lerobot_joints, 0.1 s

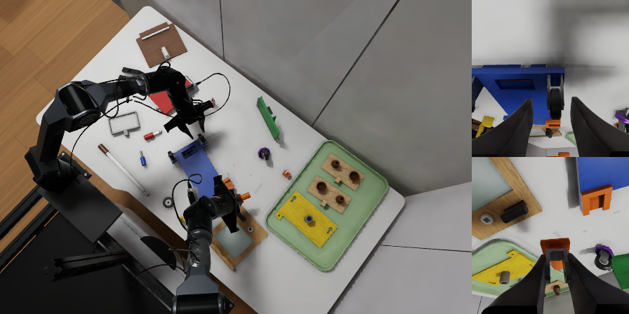R joints 42 95 -46 -41 41 -73, 282 -171 113, 42 -16 -89, 53 84 10, 20. L joints -18 130 -93 -32 64 -73, 374 74 76, -18 -46 -87, 94 -33 -2, 38. Camera 204 -239 1191, 16 14 -98, 64 -77 0
{"right_j1.pos": 41.5, "right_j2.pos": 94.5, "right_j3.pos": -45.9, "right_j4.pos": -41.3, "right_j5.pos": 41.3, "right_j6.pos": -73.2, "right_grip.pos": 20, "left_j1.pos": -18.2, "left_j2.pos": 130.2, "left_j3.pos": -92.7, "left_j4.pos": -32.1, "left_j5.pos": 63.7, "left_j6.pos": -73.1, "left_grip.pos": 38}

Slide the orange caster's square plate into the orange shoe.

{"right_j1.pos": 39.8, "right_j2.pos": 103.3, "right_j3.pos": -52.5, "right_j4.pos": -46.2, "right_j5.pos": 38.5, "right_j6.pos": -75.4, "right_grip.pos": 0, "left_j1.pos": -18.2, "left_j2.pos": 130.2, "left_j3.pos": -92.7, "left_j4.pos": -32.1, "left_j5.pos": 63.7, "left_j6.pos": -73.1, "left_grip.pos": 38}
